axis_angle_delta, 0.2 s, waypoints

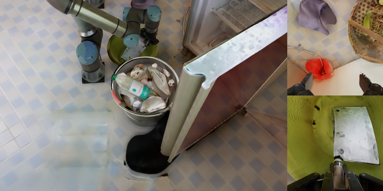R 352 -176 109, -6 18 -98, -68 71 17, 17. L 377 366 443, 50 -1 -87, -1 100 -2, 87. Camera 248 -1149 1339, 3 44 -90, 100 -7 0

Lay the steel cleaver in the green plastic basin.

right position: -0.1 0.1 -0.1; rotation: -0.02 0.99 -0.15 0.2; gripper: 4.4
